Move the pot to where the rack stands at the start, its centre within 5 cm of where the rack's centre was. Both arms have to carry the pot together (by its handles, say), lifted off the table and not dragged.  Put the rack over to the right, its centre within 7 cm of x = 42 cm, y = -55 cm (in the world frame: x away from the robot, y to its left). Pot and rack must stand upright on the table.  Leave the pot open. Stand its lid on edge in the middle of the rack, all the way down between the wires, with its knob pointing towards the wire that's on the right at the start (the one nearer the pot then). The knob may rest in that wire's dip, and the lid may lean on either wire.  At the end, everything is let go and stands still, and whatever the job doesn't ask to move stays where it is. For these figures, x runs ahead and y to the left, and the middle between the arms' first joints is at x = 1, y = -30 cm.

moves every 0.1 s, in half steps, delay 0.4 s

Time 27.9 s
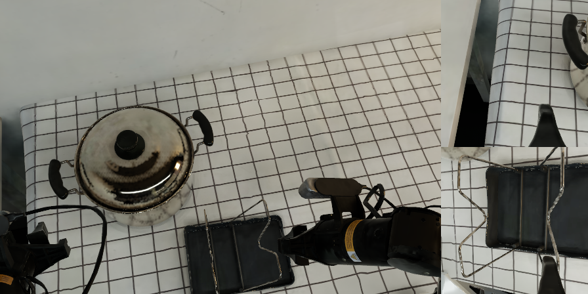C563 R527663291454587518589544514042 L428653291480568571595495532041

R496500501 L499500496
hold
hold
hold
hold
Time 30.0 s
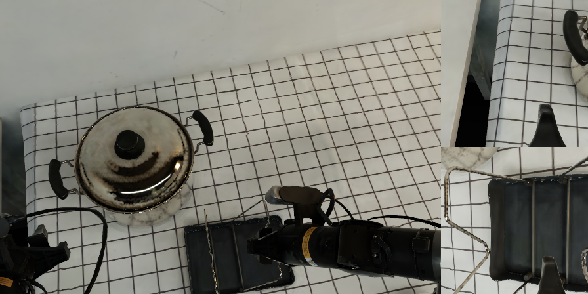C563 R516678294452585521588546511042 L428653290480568570595495531041

R501510504498502498486
R503508505498502498493
R503508505
R503508505
R502508502
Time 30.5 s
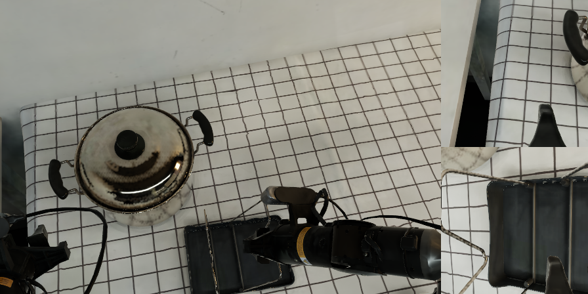C563 R514680295452585521588546511029 L428653290480568570595495531041

R502506500498502498472
R500504500500502498472
R500502500500502500486
hold
hold
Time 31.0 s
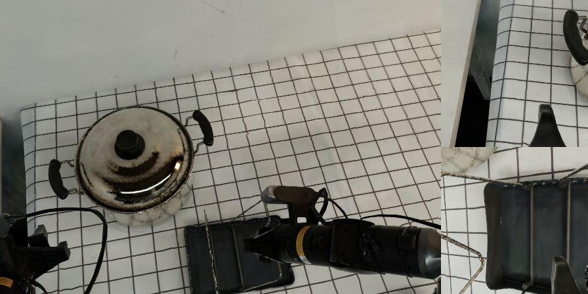C563 R515681296453586521588545511014 L428653290480568570595495531041

hold
hold
hold
hold
hold
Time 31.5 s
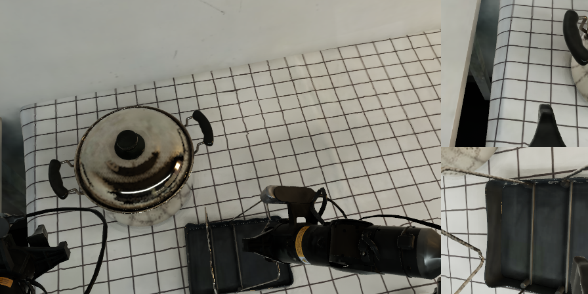C563 R514681296453586522588546511003 L428653290480568570595495531041

R502476500
R504450501
R522444521
R537444543
R540446556503500507498
R541454563504500509498
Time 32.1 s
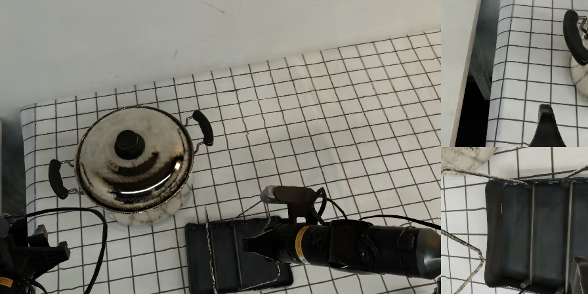C563 R515680296455587522589544509003 L428653290480568570595495531041

R542462565504500509498
R545468570506498510498
R530472550506498508498
R530476550506496508498
R536476558506500508498
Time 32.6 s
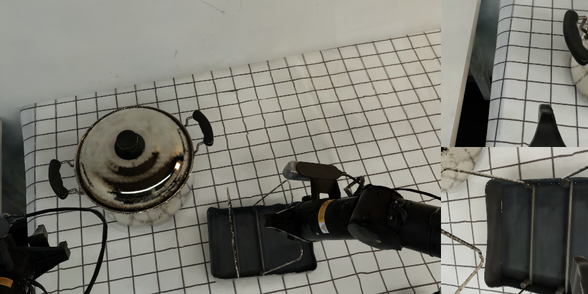C563 R525675304458588520591542506003 L428653290480568570595495531041

R546476568508500508498
R529476552509498506498
R528476556507498506498
R534478565507498506498
R544478578507500506498
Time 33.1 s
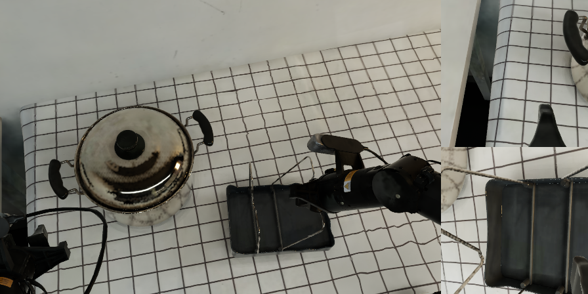C563 R535674315457588520590543504003 L428653290480568570595495531041

R529478560507498506498
R529478560507498504498
R534480565507500504498
R542480577507500504498
R529480560507500504498
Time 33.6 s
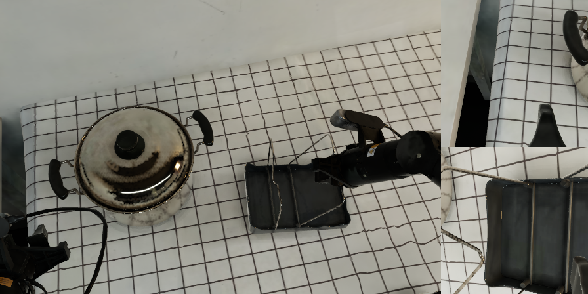C563 R545674327455587521589545503003 L428653290480568570595495531041

R529478560507500504498
R534480567507500504498
R541480579507500504498
R531480562507500504498
R531480562507500504498
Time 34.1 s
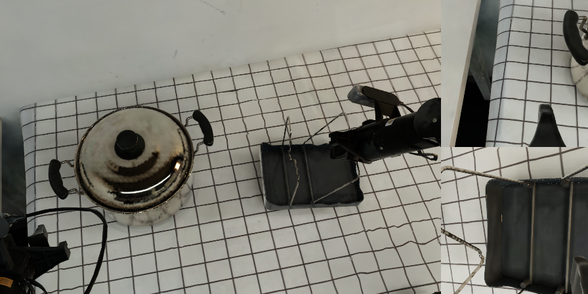C563 R552674337456587521589545502003 L428653290480568570595495531041

R532480565507500504498
R535482570507500504498
R531482562507500504498
R519494543507500504498
R508504528507498504498
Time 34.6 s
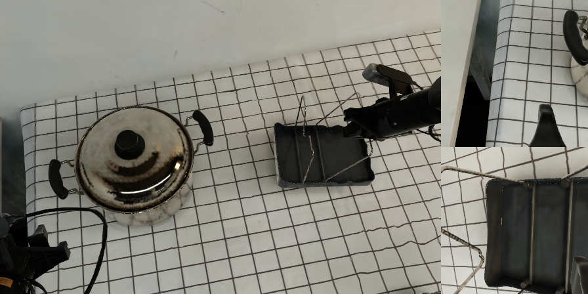C563 R560674349456587522589545501003 L428653290480568570595495531041

R503508521508498502498
R502508519508498502498
R504504519508500502498
R504502519508502502498
R504502519510502502498
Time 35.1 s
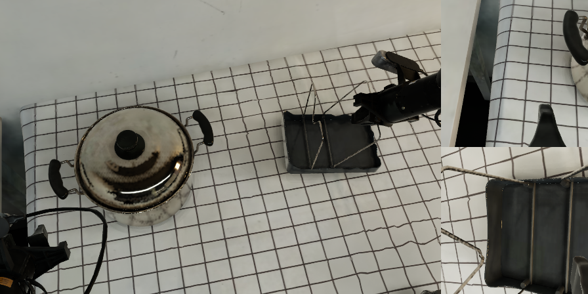C563 R565677357455587521589546500003 L428653290480568570595495531041

R502502517510502502498
R503506515508502502498
R506504512
R506502510
R506502510
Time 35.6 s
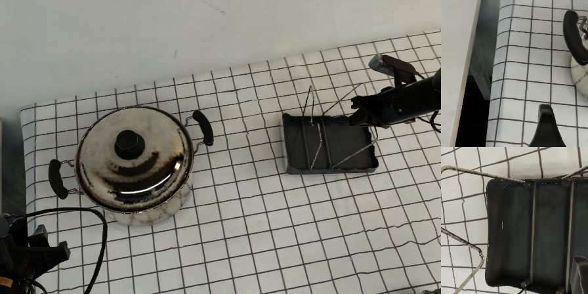C563 R565680358454586522588547501003 L428653290480568570595495531041

R506502510504502499540
R506502510504502499540
R506500510504502499529
R505494507504500501509
R501494504
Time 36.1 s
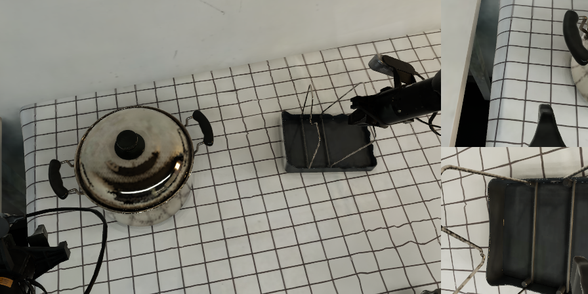C563 R565680359454586523588547502008 L428653290480568570595495531041

R500494502
R498496502
hold
hold
hold
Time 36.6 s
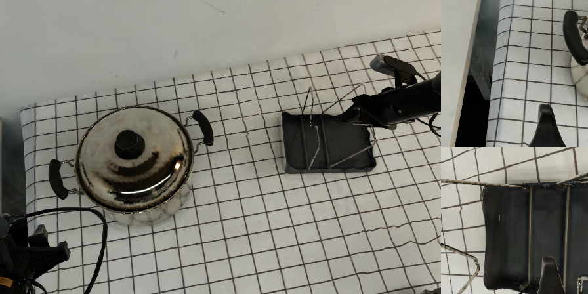C563 R566681360454585524588547501042 L428653290480568570595495531041

hold
R510476494504504499500
R521456488510506500500
R538422476518514500500
R551402467522516501500
R513416468525504491500
R471438473522492483500
R437466477521482478500
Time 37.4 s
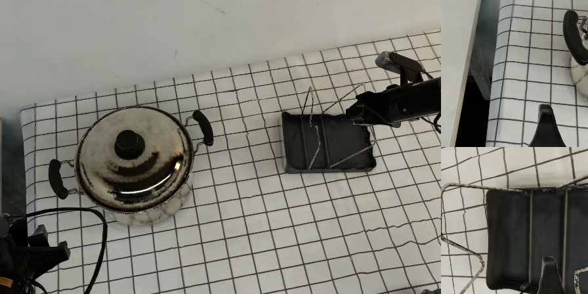C563 R568677359455584529588547501042 L428653290480568570595495531041

R424482484522478476500
R443490491517482481500
R442490493518484484506
R436486491522482485506
R442486495521484488500
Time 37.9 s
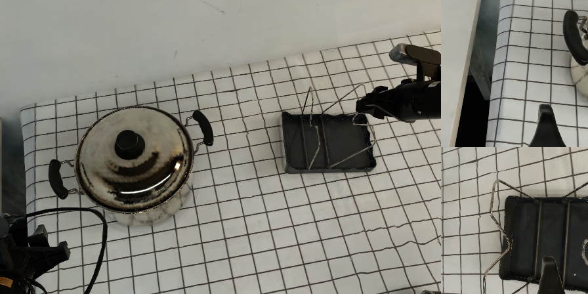C563 R565662354460581542591539511042 L428653290480568570595495531041

R436484491523482491500
R430484490524480493500
R433484489524482495500
R429482486523480497505
R425482485525480498505
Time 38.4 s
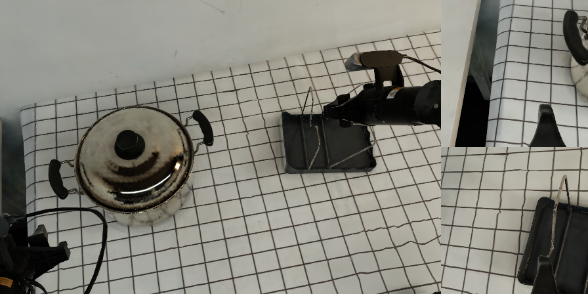C563 R550660352462580546592527529047 L428653290480568570595495531041

R425482485525480500500
R422482482524480501500
R419484479524478503500
R419486479522478503500
R419490479519478504505
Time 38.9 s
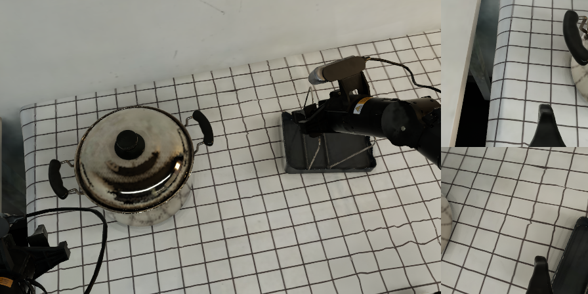C563 R534658348456573552586518548052 L428653290480568570595495531041

R417494477519480504505
R415492476519480506500
R414490474519480508500
R412488472517478508500
R412486474516478510500
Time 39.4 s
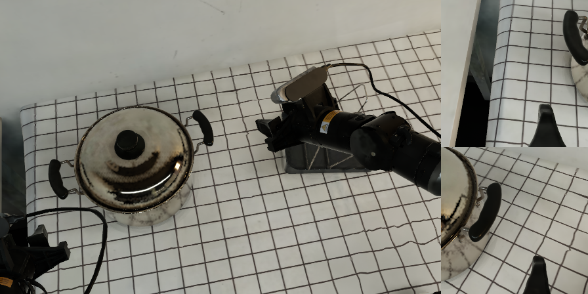C563 R519655343446565553577512562055 L428653290480568570595495531041

R412484474516480512506
R412484472516480512506
R411484469516480512500
R413482468514480511500
R420484471514482509500
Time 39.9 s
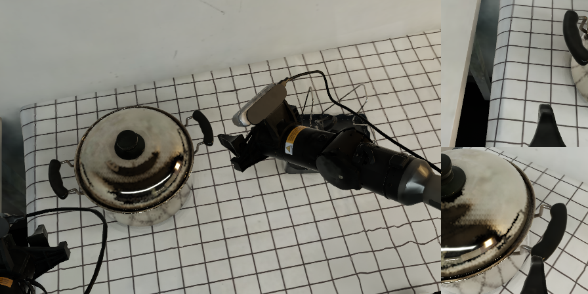C563 R500655336435557550566509575059 L428653290480568570595495531041

R432486474512484509500
R443488479510488509500
R457488484506492508500
R464488488507492506500
R468488488505494505500
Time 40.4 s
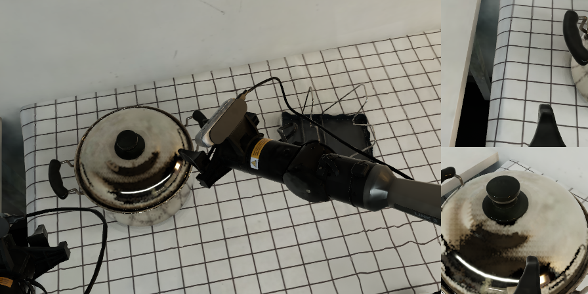C563 R486654331426550546556506583062 L428653290480568570595495531041

R472490489505494505500
R474492490505494505500
R476490490505494505500
R476490490505494505500
R476490490505494505500
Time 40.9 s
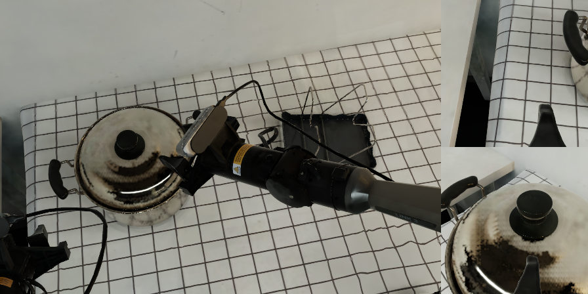C563 R479654328423547543551505586062 L428653290480568570595495531041

R479490493503496505500
R485492494503498505500
R489492495
R493492496
R493492496
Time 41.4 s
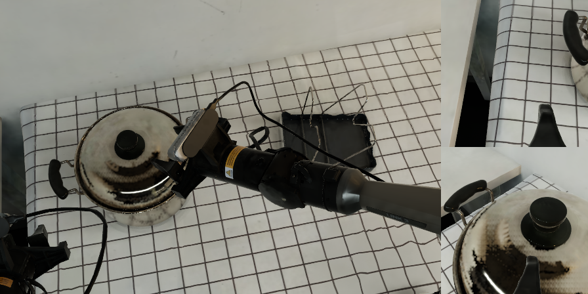C563 R476654327421546542549504587062 L428653290480568570595495531041

R493492496
R494494499
R496496499
hold
hold
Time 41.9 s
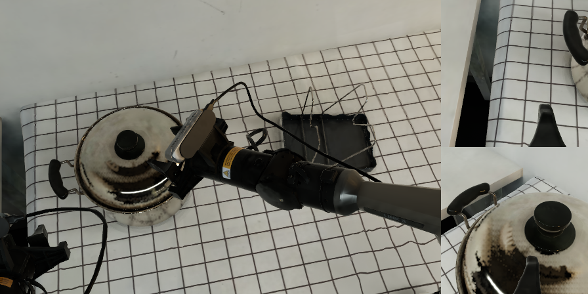C563 R475653327421545542548504588062 L428653290480568570595495531041

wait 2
R482506506
R465512510500498500500
R449520517
R446522518
R451522517
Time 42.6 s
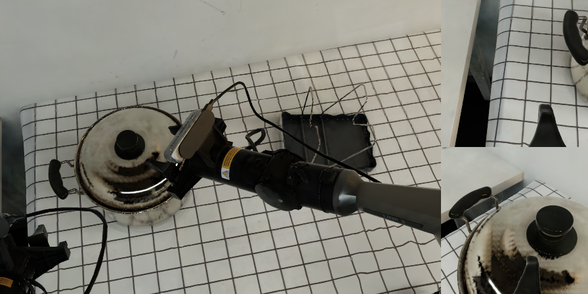C563 R474653327420543542548504588062 L428653290480568570595495531041

R464516512
R473514512
R477512511
R479512510
R484512507
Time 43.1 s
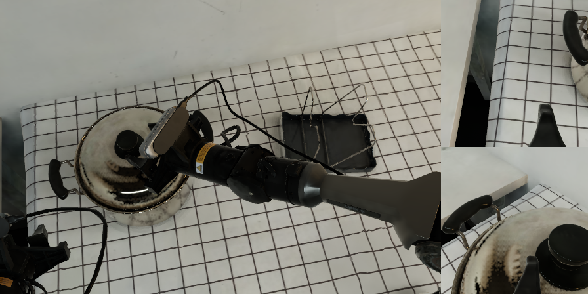C563 R464657330420543541547504588062 L428653290480568570595495531041

R487512505
R491510504
R491510504
R491512504
R491512504
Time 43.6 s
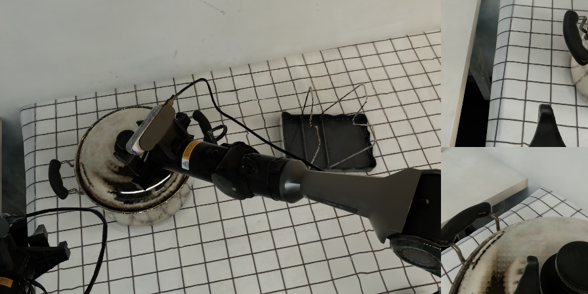C563 R459659333419542541547504588062 L428653290480568570595495531041

R496510501499498496493
R500508498499498496493
R502506498
R502504498
R503504497
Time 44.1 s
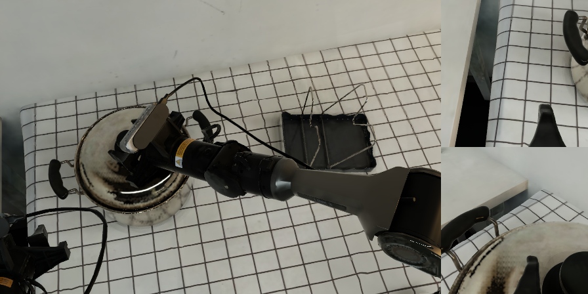C563 R456660334419542541547504588060 L428653290480568570595495531041

R502504498
R502502498498498500460
R500500500498500500460
R500500500500500500460
R500500500500500500464
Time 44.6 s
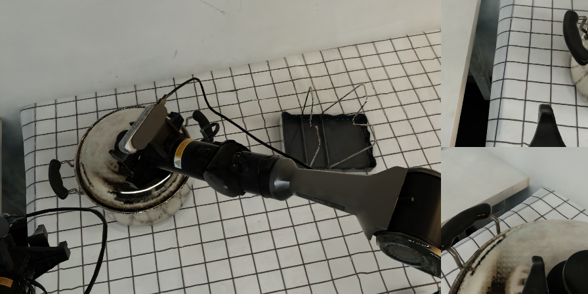C563 R456661334420543541547503588056 L428653290480568570595495531041

R500500500500500500464
R500500500500500500464
hold
hold
hold
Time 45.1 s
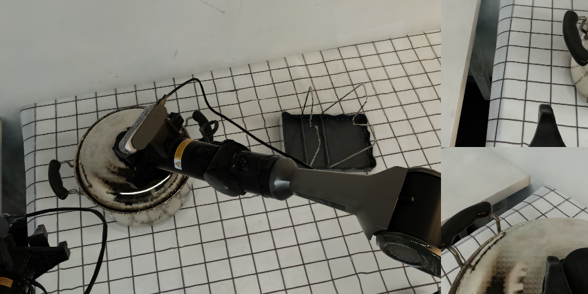C563 R456661333420544540546504589036 L428653290480568570595495531041

hold
R500490500
R500482500
R500454500
R502424500
R532404505493508505490
R558386513488516509490
R579396524485522513490
R587418530483524512490
R590442529481524510490
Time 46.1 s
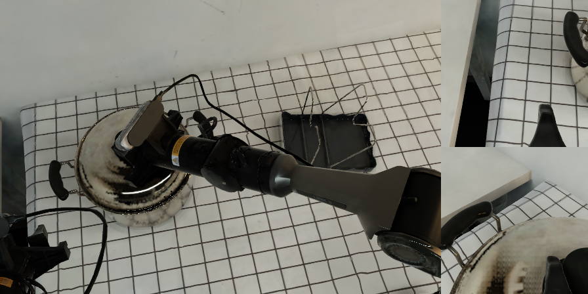C563 R456659333421548539546504589036 L428653290480568570595495531041

R589454525477524509490
R587454522475526511490
R578452520479524512490
R578450520478526514490
R579452520478528514490
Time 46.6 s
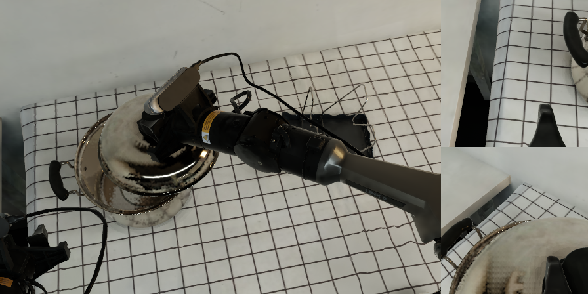C563 R473644337427552544559517579036 L428653290480568570595495531041

R568458518481524512490
R570458518480526514490
R576456517478528514490
R562462514481524512490
R565460513480526514490
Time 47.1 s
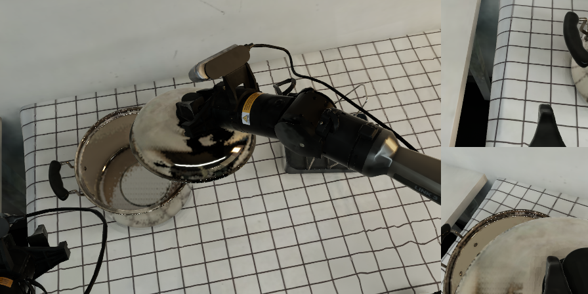C563 R487639341433557547570530565036 L428653290480568570595495531041

R571458514478530515490
R578454516475536519490
R582452517473538518490
R578454516473538518490
R577458514475538519490
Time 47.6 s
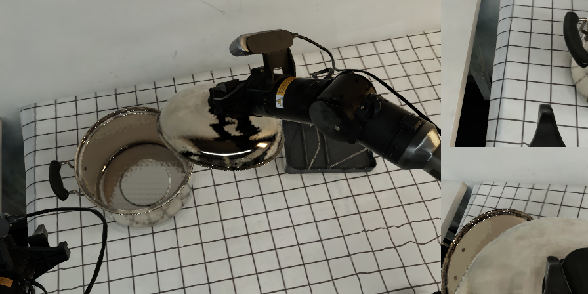C563 R501635344440562549579540546036 L428653290480568570595495531041

R573464513475538519490
R570466510477538521490
R568470509477540521490
R566472509477540521490
R564474507477540521490
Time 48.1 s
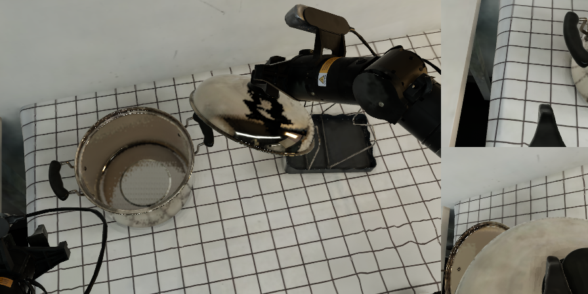C563 R517631348449569551584552514036 L428653290480568570595495531041

R562478506477540521490
R559482503479538520490
R557486503479538520490
R555488502479540520490
R555490502481540522490
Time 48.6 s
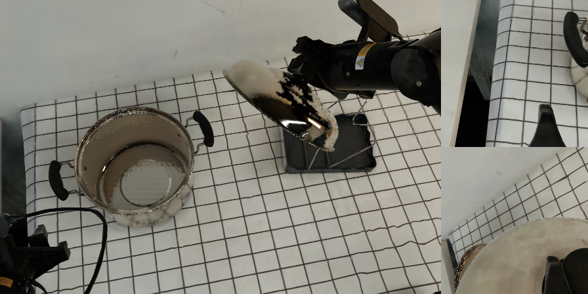C563 R531629350457575551578559479036 L428653290480568570595495531041

R553494502481540522490
R551496501481540522490
R549504499479540520490
R548510497479542520490
R546512494479542520490
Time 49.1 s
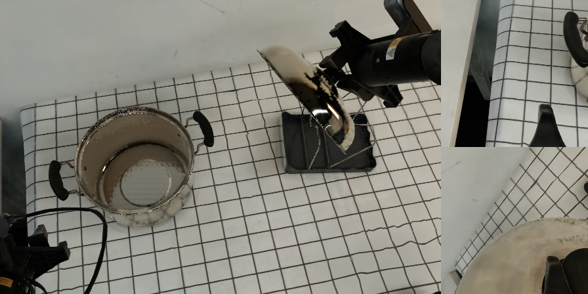C563 R544630351463579548562560449036 L428653290480568570595495531041

R542512495481540518490
R530506497486528515490
R524504495489524514490
R521502497491522512490
R519504496491520512490
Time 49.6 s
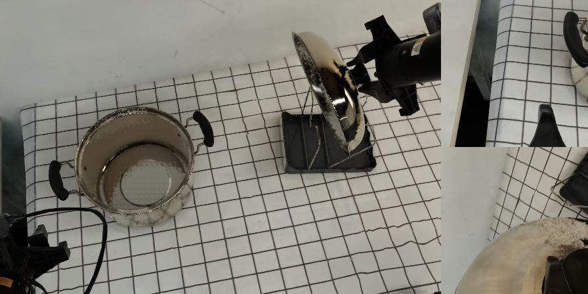C563 R556634352469584545535554423036 L428653290480568570595495531041

R517502496493518511490
R511500496496514509490
R511500496496514509490
R511500496494514509490
R513500497494516509490
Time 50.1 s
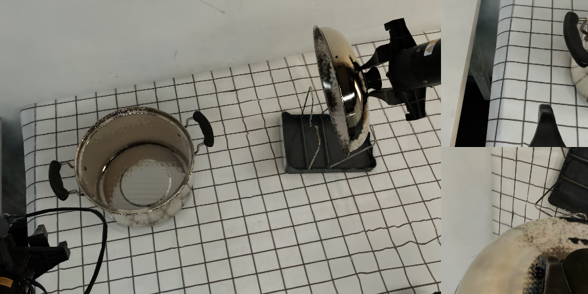C563 R561637352471586543520549415036 L428653290480568570595495531041

R509498496496512507490
R505498497498508508490
R500496498501504506490
R500494498
R498492498
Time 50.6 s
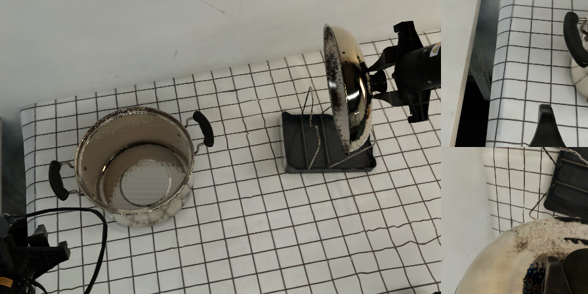C563 R563638351472586542512546412036 L428653290480568570595495531041

R500492500
R500492500
R500494500
hold
hold
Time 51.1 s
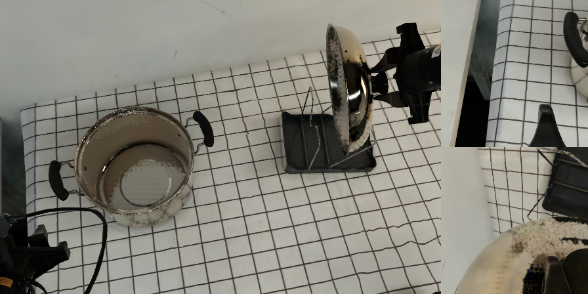C563 R564638351471586541510545411036 L428653290480568570595495531041

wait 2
R497522512492502498490
R497546520486504499490
R496570528478504499490
R495586532472506498490
R495590532470506497490
R495560523480506499490
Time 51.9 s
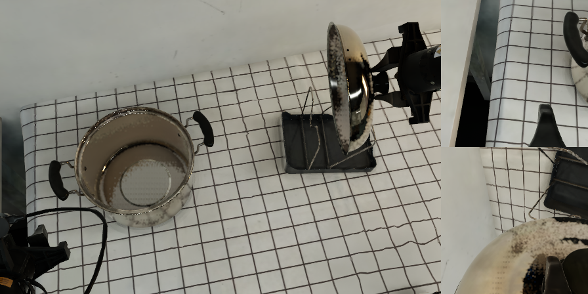C563 R564639351471586541509545411036 L428653290480568570595495531041

R496558519482504500490
R496566519480506499490
R495580521476506499490
R496582518478506499490
R495574513482506500490
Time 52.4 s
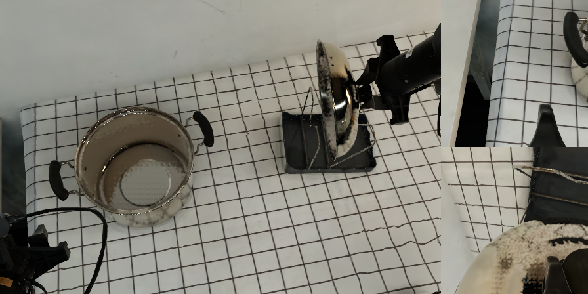C563 R563655356473593526507529404036 L428653290480568570595495531041

R496560509485504501490
R497552503486504499490
R498546498488502499490
R499540496490502500490
R499534496492502500490
